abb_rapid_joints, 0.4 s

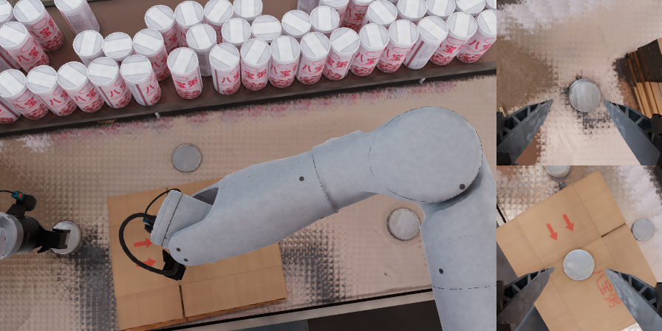R joints 10 -92 -23 -98 145 42 -44, 284 160 120, 9 16 -98, 89 -47 1, 82. L joints 73 -5 -51 -93 -63 57 -20, 348 446 58, 16 -5 -99, -30 -95 0, 83. Camera 150 58 957, 31 -5 -95, -15 -99 0
T_ROB_R: MoveAbsJ [9.8,-92.5,-22.8,-97.9,145.2,41.8,-43.8], vmax, fine, tool0;
T_ROB_R: g_MoveTo 82.2;
T_ROB_L: MoveAbsJ [73.0,-5.0,-51.0,-92.8,-63.3,56.6,-19.7], vmax, fine, tool0;
T_ROB_L: g_MoveTo 82.6;

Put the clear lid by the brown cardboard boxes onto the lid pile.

T_ROB_R: MoveAbsJ [5.1,-93.8,-25.9,-95.7,140.6,39.8,-42.2], vmax, fine, tool0;
T_ROB_R: g_MoveTo 82.3;
